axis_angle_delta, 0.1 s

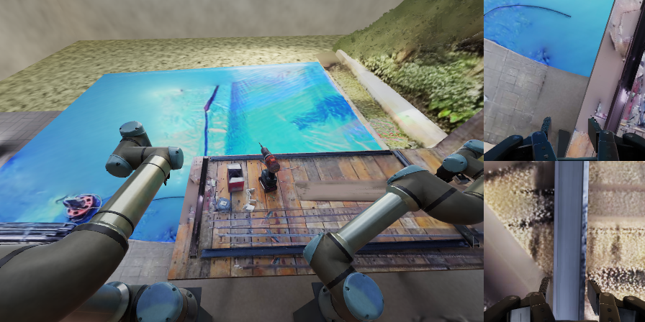R 516 -1016 27, 0 1 -100, -1 100 1, 48. L 450 424 220, 0 1 -100, 30 -95 -1, 48. Camera -97 56 928, 69 -2 -72, -3 -100 -1

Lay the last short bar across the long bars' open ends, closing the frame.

right position: 0.0 -0.1 2.2; rotation: -0.87 -0.49 -0.01 0.5; gripper: 4.8
left position: 0.0 0.0 0.0; gripper: 4.8
